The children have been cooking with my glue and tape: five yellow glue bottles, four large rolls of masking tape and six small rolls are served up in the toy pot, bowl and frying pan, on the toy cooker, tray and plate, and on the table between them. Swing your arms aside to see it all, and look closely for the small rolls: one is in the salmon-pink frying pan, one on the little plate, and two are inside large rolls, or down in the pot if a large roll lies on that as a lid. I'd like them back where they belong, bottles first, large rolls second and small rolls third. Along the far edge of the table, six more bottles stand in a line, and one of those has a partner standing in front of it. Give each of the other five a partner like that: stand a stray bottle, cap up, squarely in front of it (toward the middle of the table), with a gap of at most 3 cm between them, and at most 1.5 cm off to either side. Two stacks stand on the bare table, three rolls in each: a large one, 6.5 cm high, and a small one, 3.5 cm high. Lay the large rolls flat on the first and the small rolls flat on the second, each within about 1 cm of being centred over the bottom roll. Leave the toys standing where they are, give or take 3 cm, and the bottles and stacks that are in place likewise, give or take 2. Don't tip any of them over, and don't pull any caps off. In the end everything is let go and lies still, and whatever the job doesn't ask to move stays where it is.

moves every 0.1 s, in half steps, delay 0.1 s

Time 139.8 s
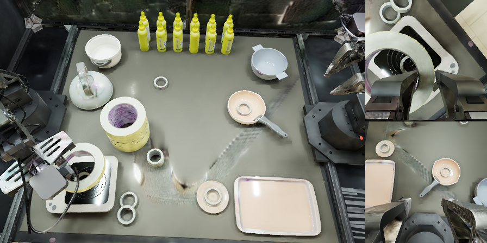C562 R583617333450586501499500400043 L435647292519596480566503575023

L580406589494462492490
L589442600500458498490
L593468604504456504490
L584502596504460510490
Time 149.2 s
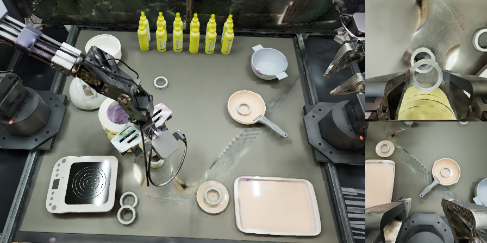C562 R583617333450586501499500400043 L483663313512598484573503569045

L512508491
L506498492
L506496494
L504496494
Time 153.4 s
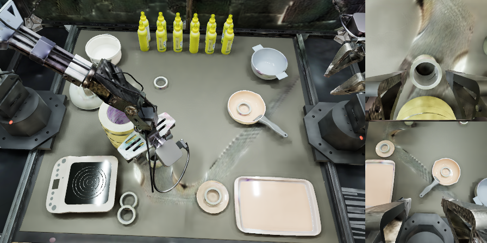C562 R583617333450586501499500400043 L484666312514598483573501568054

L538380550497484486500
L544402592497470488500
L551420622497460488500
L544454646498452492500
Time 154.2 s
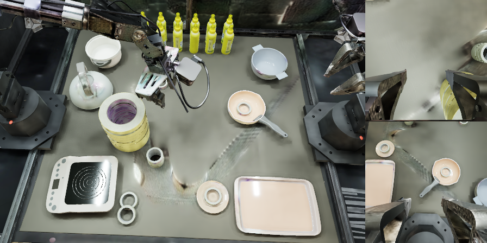C562 R583617333450586501499500400043 L492652356524597492533499594054

L468568644496452510500
L461570624498458508500
L457574608496464508500
L471564569498476506500
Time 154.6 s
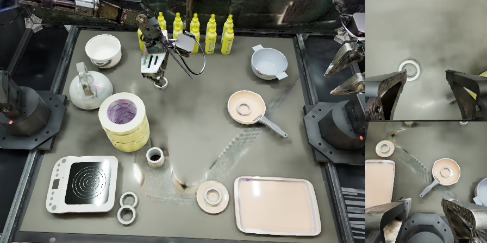C562 R583617333450586501499500400043 L486662376522598497510501599054

L490548538498486502500
L501528512
L500514504
L500508500
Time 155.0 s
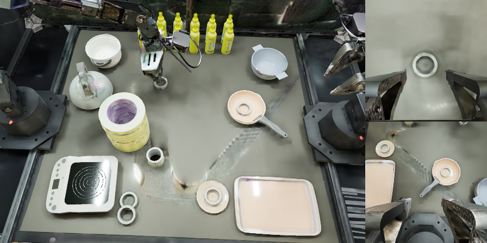C562 R583617333450586501499500400043 L485667381521598497505502600054

L498508500
L498508500
L500506502
L500506502
hold
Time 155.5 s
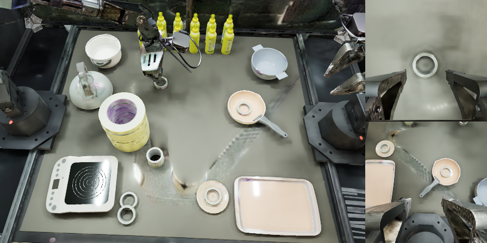C562 R583617333450586501499500400043 L485668381521598497504502600054

hold
hold
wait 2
L496532498500500502500
L492566494498500504500
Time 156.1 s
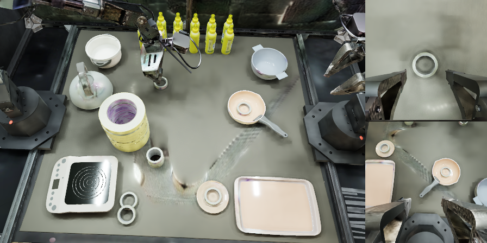C562 R583617333450586501499500400043 L485670381521598497504502600054

L494570494
L500556498
L506526500502502498500
L508508506502500496500
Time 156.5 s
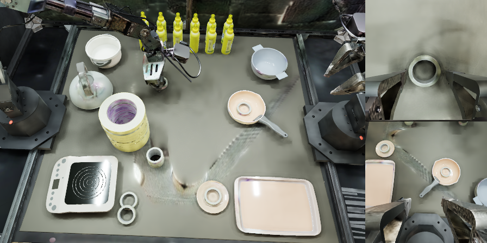C562 R583617333450586501499500400043 L486680381520598497504502600054

L506500504
hold
hold
hold
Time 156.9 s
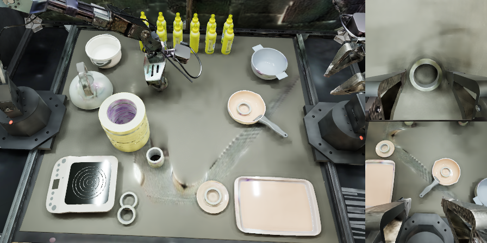C562 R583617333450586501499500400043 L486680381521598497503502600054

hold
L500500500502502500480
L502498500502502500480
L498500500500500500488
L500500500500500500490
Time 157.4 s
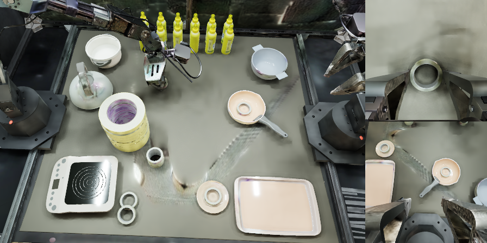C562 R583617333450586501499500400043 L486680381521598498504502600044

L500498500500500500490
L498500498500500500490
hold
L502496500
L512458499502502496490
L522420497504502492490
L535400476504510490490
L542402452504516490490
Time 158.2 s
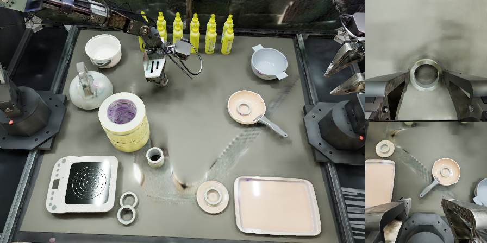C562 R583617333450586501499500400043 L488672381523597498505501600044

L546414410502530492490
L549420380502538494490
L542428356502544496490
L533434344502546494490
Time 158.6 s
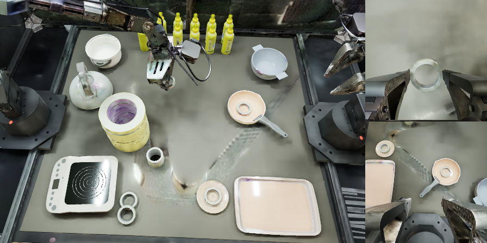C562 R583617333450586501499500400043 L495659359523597493529500596044

L511448341502548496490
L497456340500548498490
L473474343500550500490
L457486348500550502490
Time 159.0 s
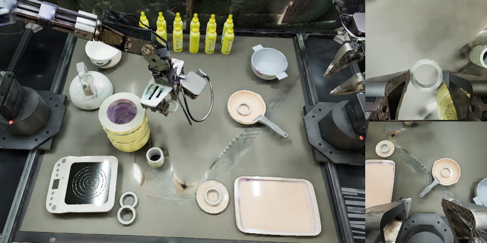C562 R583617333450586501499500400043 L494655335520597488552500585044

L446502362500544504490
L440516377500540504490
L458532420500528502490
L478540455500516500490
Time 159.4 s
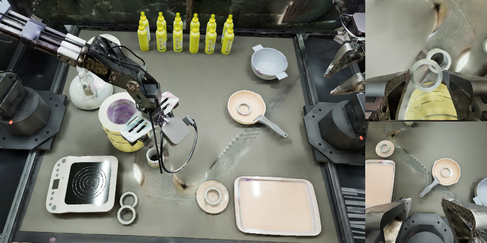C562 R583617333450586501499500400043 L485658314514598484572501569044

L491528482
L498518494
L496512496
L496508494
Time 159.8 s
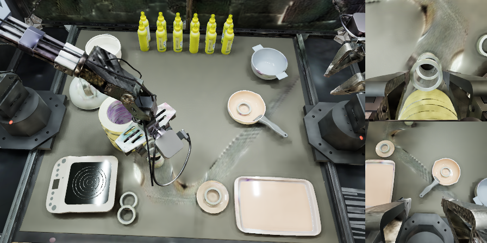C562 R583617333450586501499500400043 L485660312514598484573501568044

L498506494
L498506494
L496506494
hold
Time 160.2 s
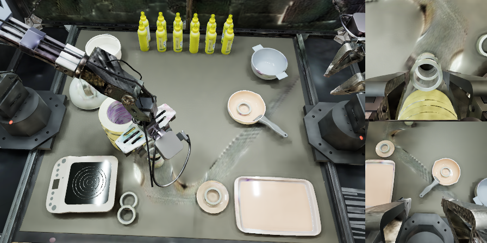C562 R583617333450586501499500400043 L484661312514598484573501568044

hold
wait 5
L494526500500500502490
L486552501502500504490
L496540502500500500490
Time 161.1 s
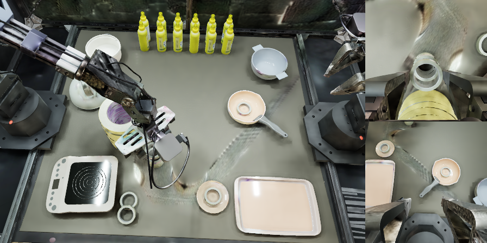C562 R583617333450586501499500400043 L483666312512598484574502568044

L508514498498500496490
L512498497
L506498502
L504500502
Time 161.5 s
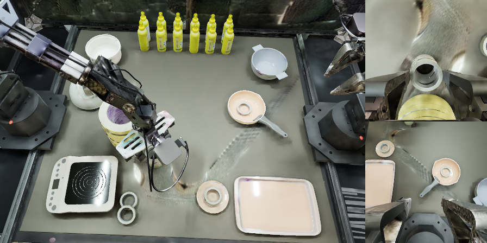C562 R583617333450586501499500400043 L484667311514598483574501567044

L504500504
L504498502
L504498504
L504496504
L504498502
L504496500
L502498502
L504498500
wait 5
L500500500500500500514
L498500500500498500511
